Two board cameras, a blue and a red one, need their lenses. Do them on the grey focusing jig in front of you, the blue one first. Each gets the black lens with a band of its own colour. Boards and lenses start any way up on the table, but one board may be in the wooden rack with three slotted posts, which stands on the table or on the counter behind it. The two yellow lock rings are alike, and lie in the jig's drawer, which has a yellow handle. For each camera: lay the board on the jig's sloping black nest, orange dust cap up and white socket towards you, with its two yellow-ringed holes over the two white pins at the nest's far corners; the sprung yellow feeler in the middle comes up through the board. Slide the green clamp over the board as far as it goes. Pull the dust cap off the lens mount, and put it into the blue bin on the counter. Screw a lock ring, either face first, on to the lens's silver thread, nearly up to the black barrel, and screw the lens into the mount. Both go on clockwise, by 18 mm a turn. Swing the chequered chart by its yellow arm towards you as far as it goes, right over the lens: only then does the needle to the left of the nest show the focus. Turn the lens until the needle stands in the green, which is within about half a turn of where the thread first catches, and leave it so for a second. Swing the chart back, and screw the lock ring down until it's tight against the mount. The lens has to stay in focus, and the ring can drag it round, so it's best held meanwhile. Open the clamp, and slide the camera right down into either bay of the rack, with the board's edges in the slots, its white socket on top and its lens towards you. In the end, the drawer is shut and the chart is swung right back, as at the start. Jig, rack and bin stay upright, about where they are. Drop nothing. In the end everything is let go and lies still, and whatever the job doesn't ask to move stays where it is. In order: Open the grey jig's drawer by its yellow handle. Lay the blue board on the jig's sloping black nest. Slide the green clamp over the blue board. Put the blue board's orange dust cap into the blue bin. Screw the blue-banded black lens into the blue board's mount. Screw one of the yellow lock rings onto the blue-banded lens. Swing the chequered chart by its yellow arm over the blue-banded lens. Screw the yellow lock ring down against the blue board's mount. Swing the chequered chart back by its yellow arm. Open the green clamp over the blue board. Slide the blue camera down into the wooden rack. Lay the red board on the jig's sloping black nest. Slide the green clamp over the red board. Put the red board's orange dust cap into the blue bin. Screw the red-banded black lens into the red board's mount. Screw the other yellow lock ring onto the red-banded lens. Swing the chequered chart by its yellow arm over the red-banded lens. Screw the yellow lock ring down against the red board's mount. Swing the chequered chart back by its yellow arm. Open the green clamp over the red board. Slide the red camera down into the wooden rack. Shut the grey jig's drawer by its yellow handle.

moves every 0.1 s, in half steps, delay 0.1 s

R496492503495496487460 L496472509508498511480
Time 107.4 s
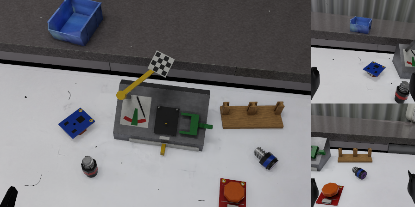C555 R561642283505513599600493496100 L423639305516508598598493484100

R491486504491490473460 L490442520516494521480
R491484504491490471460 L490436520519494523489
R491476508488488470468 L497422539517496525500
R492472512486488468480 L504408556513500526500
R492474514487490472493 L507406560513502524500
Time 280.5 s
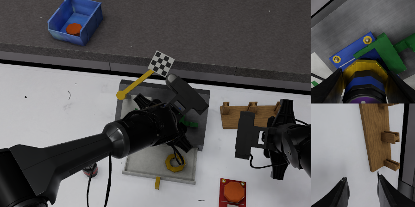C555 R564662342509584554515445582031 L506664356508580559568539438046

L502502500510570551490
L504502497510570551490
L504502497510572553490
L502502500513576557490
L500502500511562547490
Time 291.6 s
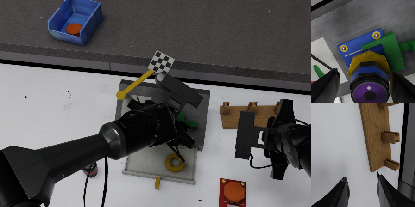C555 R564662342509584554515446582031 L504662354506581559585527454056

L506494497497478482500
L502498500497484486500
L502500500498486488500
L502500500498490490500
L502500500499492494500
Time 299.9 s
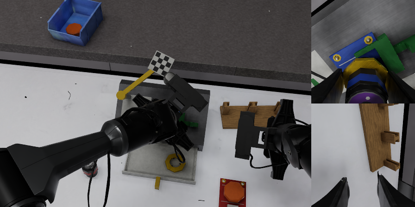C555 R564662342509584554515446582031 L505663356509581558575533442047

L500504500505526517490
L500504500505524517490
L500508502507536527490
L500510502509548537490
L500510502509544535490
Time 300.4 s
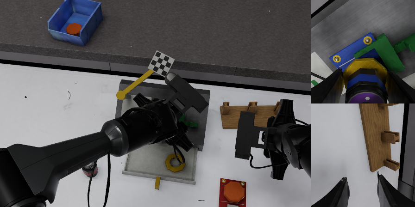C555 R564662342509584554515446582031 L506663356509581558573534441047

L498510502508536529490
L498510500504526522490
L496510501503520518490
L496512499501516516490
L496512499501516514490
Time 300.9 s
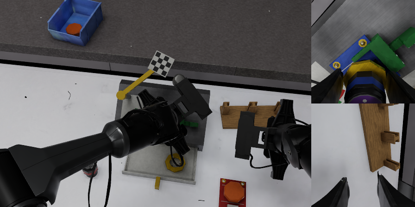C555 R564662342509584554515446582031 L506663356510580560561543433048

L496512499501514514490
L494512501500514512490
L494512499500514512490
L494512499500512512490
L494512499500510510490
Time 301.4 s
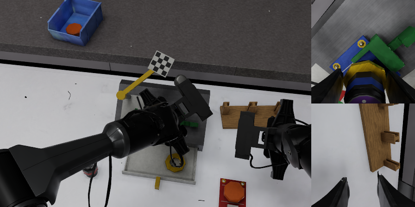C555 R564662342509584554515446582031 L507663356510579560558544432048

L494512499500508508490
L494512499498508509490
L492512500497504507490
L492512500497504507490
L489514498493492497492
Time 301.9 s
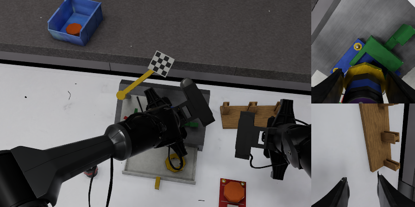C555 R564662342509584554515446582031 L508663356510578562548550428046

L490514500493490495493
L490514500493488495493
L489514498493488493516
L489514498493488493516
L487512498490482490511
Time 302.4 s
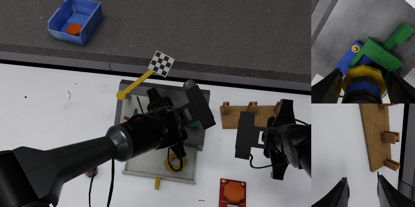C555 R564662342509584554515446582031 L508663356511578562544552427050

L491492496491478485500
L497482494493482485500
L497482494496486489500
L500480498499490492500
L495476487497494496500
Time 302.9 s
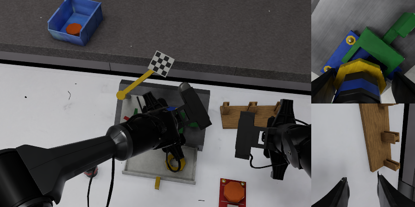C555 R564662342509584554515446582031 L506667356508580559549549428061

L491476473496496503500
L491466463
L492460457
L495454460498504500500
L496450468498504498500
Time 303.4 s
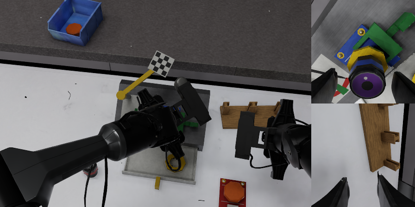C555 R564662342509584554515446582031 L504659352507581559553547429061

L494440489499506494500
L493430503502508489500
L486418523508510480500
L473410540513510471500
L461412544520510468476
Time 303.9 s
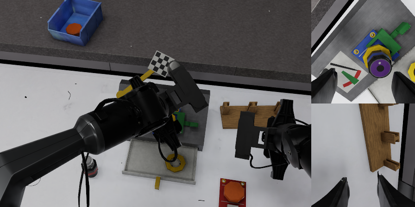C555 R564662342509584554515446582031 L502644351515579559556543429061

L454418539522510467476
L461434530523510473487
L470446526525508479500
L482476522521508484500
L491502518518508486500
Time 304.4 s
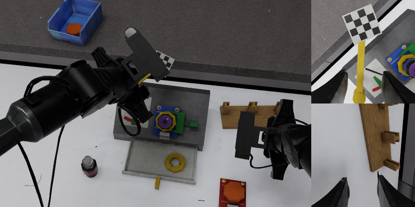C555 R564662342509584554515446582031 L490629357528568567562541433038

L501512514514508489500
L504516511509506492500
L509514506507506493500
L509514504505506493500
L509514504505504493500
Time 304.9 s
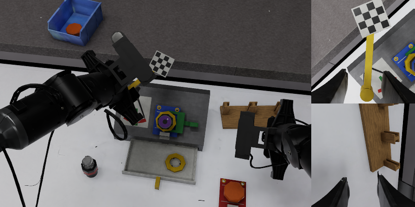C555 R564662342509584554515446582031 L486630358531563571563542435038

L509516504503504493500
L511514504503504493500
L513510506503506495500
L517506505505506495500
L518504507505506495500
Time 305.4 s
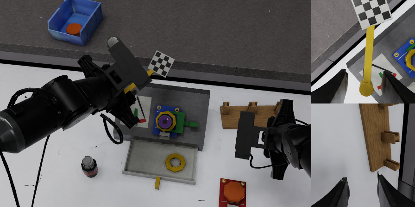C555 R564662342509584554515446582031 L484632358531564571564541435038

L520504506505506495500
L520504506505506495500
L520504506503506495500
L515504505503504495500
L511508504
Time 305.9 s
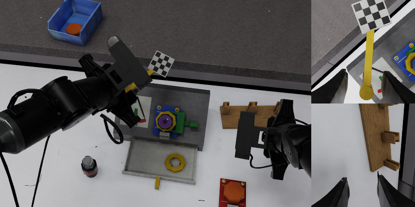C555 R564662342509584554515446582031 L485631358533561572564541435038

L509510502
L504508501
L500506500
hold
hold
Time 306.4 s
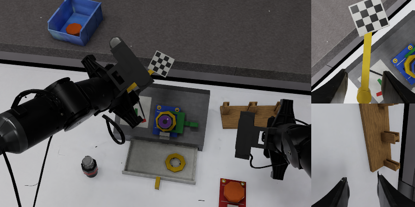C555 R564662342509584554515446582031 L486633359534561572564541435038

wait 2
L506500511502502500500
L512500522504502497500
L520512529
L521518535
L518522531500500500500
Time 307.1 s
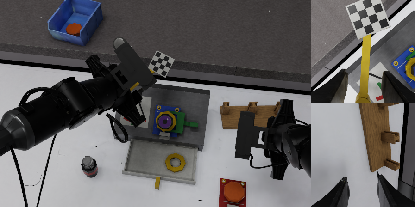C555 R564662342509584554515446582031 L488635361535561571563541434038

L513522526
L507508517
L504494509
L501486508502500498470
L501482506502500498470
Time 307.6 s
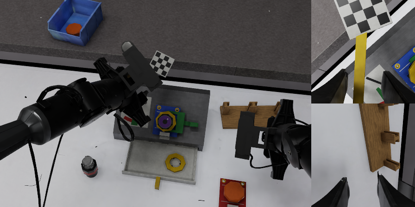C555 R564662342509584554515446582031 L490641364534562570563541433032

L501484504502498498484
L502488502
L502488500
L504490499
L509496492499510504500
